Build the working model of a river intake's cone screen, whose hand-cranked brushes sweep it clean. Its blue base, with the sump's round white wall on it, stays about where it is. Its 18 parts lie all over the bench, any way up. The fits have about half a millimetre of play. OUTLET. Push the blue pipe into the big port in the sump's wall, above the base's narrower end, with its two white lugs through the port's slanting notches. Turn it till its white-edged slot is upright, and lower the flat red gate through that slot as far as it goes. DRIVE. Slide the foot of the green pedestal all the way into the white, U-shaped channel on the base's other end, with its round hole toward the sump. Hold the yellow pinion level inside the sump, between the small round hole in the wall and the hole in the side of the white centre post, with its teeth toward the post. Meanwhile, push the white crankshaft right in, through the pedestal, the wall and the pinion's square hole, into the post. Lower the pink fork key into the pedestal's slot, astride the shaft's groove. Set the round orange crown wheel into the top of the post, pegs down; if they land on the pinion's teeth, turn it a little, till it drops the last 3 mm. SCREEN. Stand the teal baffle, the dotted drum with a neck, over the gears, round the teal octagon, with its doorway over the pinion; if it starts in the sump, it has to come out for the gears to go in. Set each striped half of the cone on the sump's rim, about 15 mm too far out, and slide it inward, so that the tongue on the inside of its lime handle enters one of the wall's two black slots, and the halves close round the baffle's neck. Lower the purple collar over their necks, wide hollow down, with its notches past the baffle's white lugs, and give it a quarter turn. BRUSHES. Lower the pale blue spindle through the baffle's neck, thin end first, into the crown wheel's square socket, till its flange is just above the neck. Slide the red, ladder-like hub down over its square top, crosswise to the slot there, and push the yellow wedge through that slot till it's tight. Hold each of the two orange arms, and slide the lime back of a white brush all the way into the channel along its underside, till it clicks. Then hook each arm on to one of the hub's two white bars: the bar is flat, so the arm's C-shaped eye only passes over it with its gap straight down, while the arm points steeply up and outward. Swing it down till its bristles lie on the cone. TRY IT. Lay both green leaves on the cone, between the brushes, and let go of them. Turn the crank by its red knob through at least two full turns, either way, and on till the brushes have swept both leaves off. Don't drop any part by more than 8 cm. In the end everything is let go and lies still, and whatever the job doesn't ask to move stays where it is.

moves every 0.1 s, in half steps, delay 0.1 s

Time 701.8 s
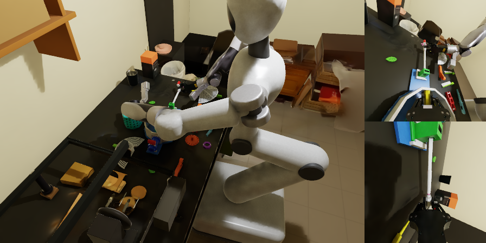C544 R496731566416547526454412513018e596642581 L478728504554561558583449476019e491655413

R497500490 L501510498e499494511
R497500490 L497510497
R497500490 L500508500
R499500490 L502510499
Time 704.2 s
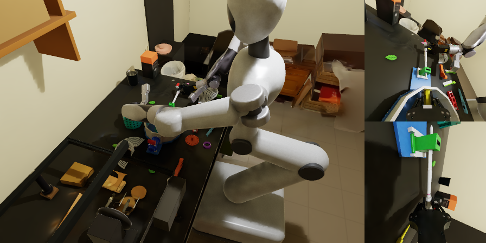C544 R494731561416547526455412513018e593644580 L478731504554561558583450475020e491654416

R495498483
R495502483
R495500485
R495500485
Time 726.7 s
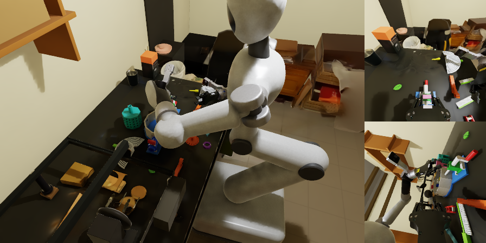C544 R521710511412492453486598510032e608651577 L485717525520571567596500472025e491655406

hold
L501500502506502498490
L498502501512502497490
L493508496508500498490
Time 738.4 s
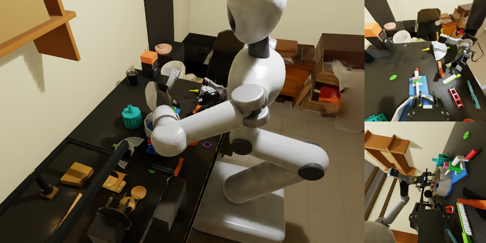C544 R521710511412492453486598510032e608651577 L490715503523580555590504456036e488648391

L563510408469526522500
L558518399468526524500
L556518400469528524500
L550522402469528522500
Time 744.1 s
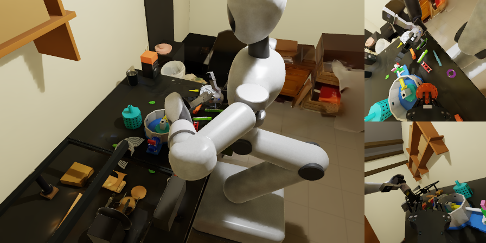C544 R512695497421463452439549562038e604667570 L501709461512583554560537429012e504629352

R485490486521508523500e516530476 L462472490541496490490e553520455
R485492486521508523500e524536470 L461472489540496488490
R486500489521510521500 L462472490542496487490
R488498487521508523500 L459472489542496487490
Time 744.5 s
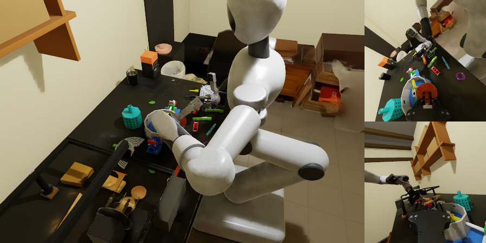C544 R509692493425457449436526572038e605672566 L494702461518561577564553444012e513632344

R485496486524508524500 L461472489542498487490
R485496484524510524500e523540460 L466476489538498489490
R483498484524510524500e527544450 L471480492532498488490
R485502484524512526500 L480488496522498491490
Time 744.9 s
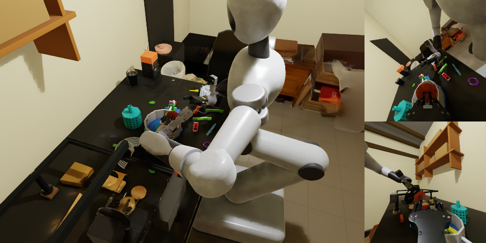C544 R507691488431454444437500578038e607679560 L487695459521533592569562462012e514635343

R482500482527512529500 L485492498517498495490e496522507
R480500481529512529500 L494496500510500497490e501516502
R478500482530512531500
R480500483530512531500e504540436
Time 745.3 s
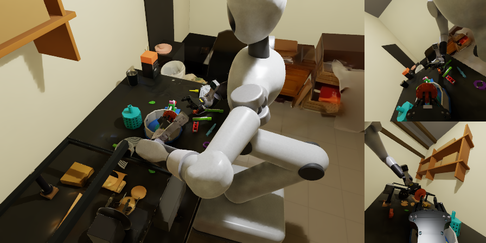C544 R504691483438452438446469578038e609687550 L485694459521523595571563469012e513638345

R480498483531512533500e503540432
R478500483529514533500
R476500484529514533500
R478500483529512533500
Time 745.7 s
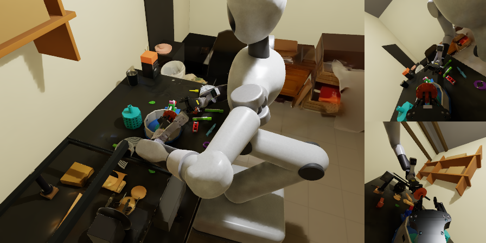C544 R500692478444454431463439570038e609694537 L485694459521523595571563469012e513638345

R479500485529512533500e479522450
R476500488529514533500e474518455
R477500486531512535500
R476502488532512536500
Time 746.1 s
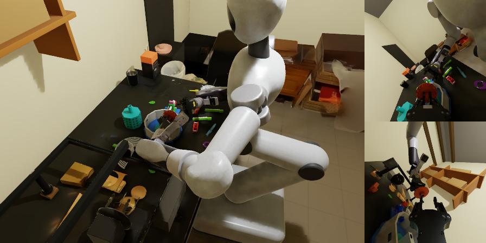C544 R497693474450458424487417555038e605699527 L485694459521523595571563469012e513638345

R474502489532512536500e468504505
R474506491532512536500e469494543
R481512487534508536500
R484512488530506531500
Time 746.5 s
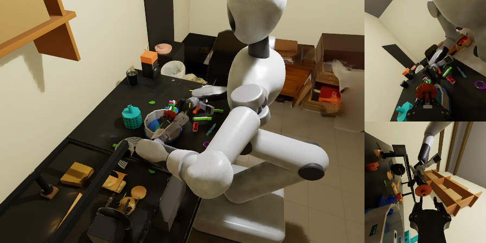C544 R492694471453463419515407533038e599699527 L485694459521523595571563469012e513638345

R485510492527506527500
R488508495520506519500e484492530
R493506496512504513500e488492524
R499504496506500507500
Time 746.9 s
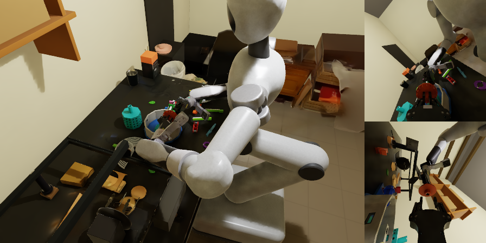C544 R489696470455469416533407516038e595698532 L485694459521523595571563469012e513638345

hold
hold
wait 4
R499500496504504513500
R498498494509508529500
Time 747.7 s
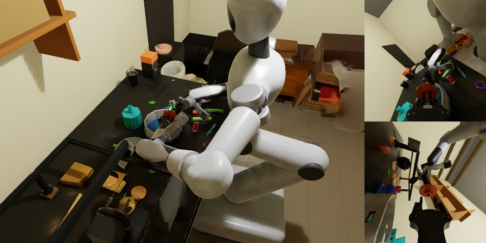C544 R489696469456469416537408514038e594698534 L485694459521523595571563469012e513638345

R497498490510510533500
R495496491510510533500
R494494487509510529500
R494494485508508527500
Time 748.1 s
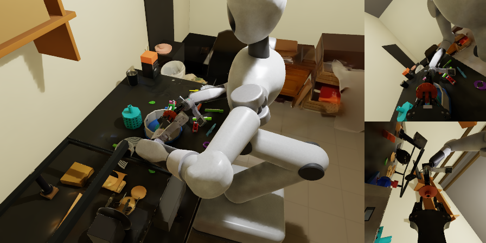C544 R488696468457466416558418504038e592698533 L485694459521523595571563469012e513638345

R493492483503504518500
R491492484500502506500
R493492483e490498503
R493492483e491498505
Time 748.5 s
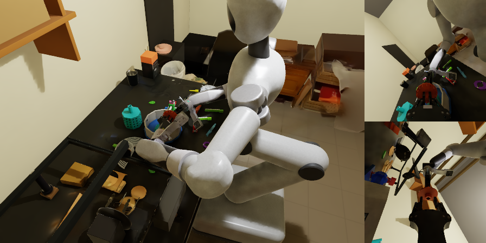C544 R487695465459463417566425501038e590698532 L485694459521523595571563469012e513638345

R491492484
R491488484
R495490489
R499494496
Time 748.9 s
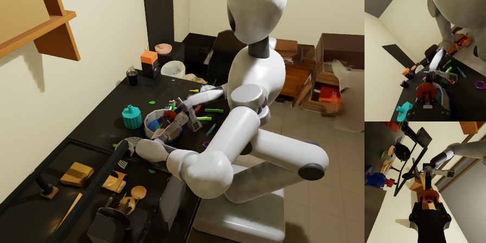C544 R486694462458464417566425500038e589698532 L485694459521523595571563469012e513638345

hold
hold
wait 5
R500500500500500500462
R500500500500500500462
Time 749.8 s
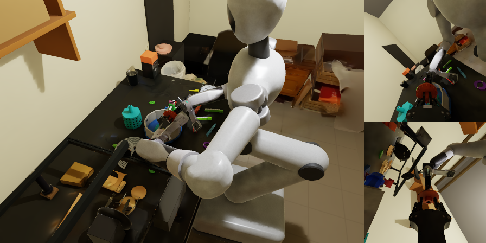C544 R486693462459463417566425500032e589698532 L485694459521523595571563469012e513638345

R500500500500500500476
R500500500500500500478
R500500500500500500478
R500500500500500500478
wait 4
L500500500500500500514
L500500500500500500512
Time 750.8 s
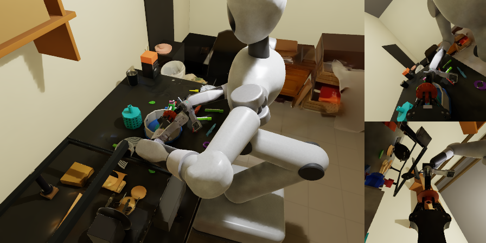C544 R486693462459463417566425500024e589698532 L485694459521523595571563469012e513638345

L500500500500500500509
hold
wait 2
R497502503510500499490 L496496480
R495504506518500497490 L491490461
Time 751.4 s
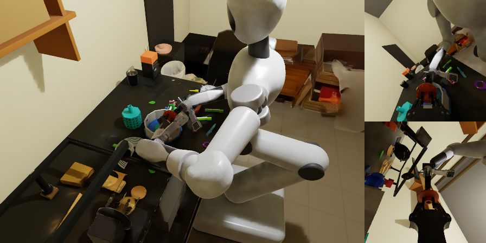C544 R485694461458464416566425499024e589698532 L485693458522523595571563469022e514638344

R492504515530500495490 L484490440497498503500
R491506519538500493490 L486492433495498506500
R488504524544498493490 L497506447493498512500
R487506527550498492490 L508520464489500518500
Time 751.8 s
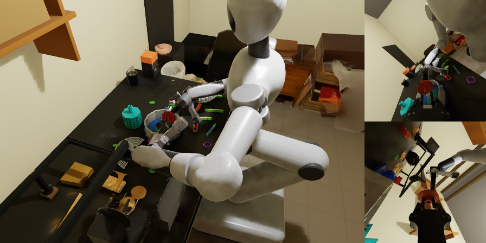C544 R484696463458487410561423483024e589696539 L483692448521525594569565467022e518635340

R484504530552500493490 L525534480484502524500
R485502527550498493490 L530542489483500528500
R485502525550498493490 L529542498482502530500
R481500528552500493490 L521540500479504533500
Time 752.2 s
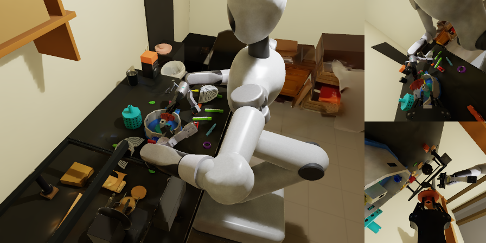C544 R482699468460524412555430456024e583691546 L487699444516539591556572459022e524633337

R483498526550498493490e439464533 L499530502477506534500
R482494522548498494490e429462527 L480524502476506532500
R485502525546498493490 L452514506474508533500
R486496517538498495490 L434508509471512536500
